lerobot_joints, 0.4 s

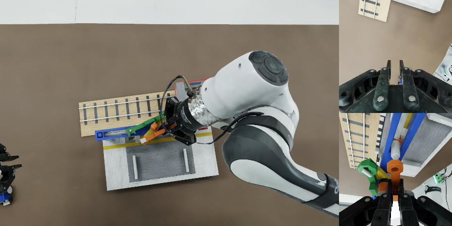R joints 146 -49 -96 -96 -20 113 116, 508 14 230, -21 48 -85, -91 -41 -1, 11. L joints 89 65 -127 -125 49 78 21, 418 403 263, 0 1 -100, -92 -39 -1, 20. Camera 454 15 873, 15 -1 -99, 0 -100 1
{"right_j1.pos": 146.2, "right_j2.pos": -48.7, "right_j3.pos": -95.7, "right_j4.pos": -95.7, "right_j5.pos": -19.8, "right_j6.pos": 113.0, "right_j7.pos": 115.6, "right_grip.pos": 12, "left_j1.pos": 89.0, "left_j2.pos": 65.4, "left_j3.pos": -127.1, "left_j4.pos": -125.2, "left_j5.pos": 48.6, "left_j6.pos": 77.8, "left_j7.pos": 21.3, "left_grip.pos": 23}

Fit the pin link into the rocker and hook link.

{"right_j1.pos": 146.5, "right_j2.pos": -48.1, "right_j3.pos": -96.1, "right_j4.pos": -95.5, "right_j5.pos": -19.8, "right_j6.pos": 112.9, "right_j7.pos": 115.7, "right_grip.pos": 1, "left_j1.pos": 89.0, "left_j2.pos": 65.4, "left_j3.pos": -127.1, "left_j4.pos": -125.2, "left_j5.pos": 48.6, "left_j6.pos": 77.8, "left_j7.pos": 21.3, "left_grip.pos": 23}
